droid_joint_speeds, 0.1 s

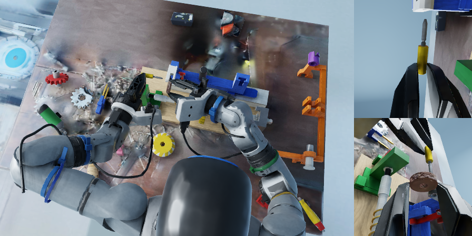R joints -45 -10 31 -7 -19 13 44, 305 109 133, 34 89 -29, 70 -3 72, 28. L joints -77 97 -109 -42 -11 34 41, 316 185 134, 97 -22 -12, -13 -3 -99, 9. Camera -1 41 859, 31 6 -95, 19 -98 0

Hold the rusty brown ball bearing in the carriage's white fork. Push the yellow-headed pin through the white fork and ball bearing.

[-0.07, 0.02, -0.02, 0.14, 0.04, -0.06, -0.04, 0.82, 0.00, 0.00, 0.00, 0.00, 0.00, 0.00, 0.00, 1.00]
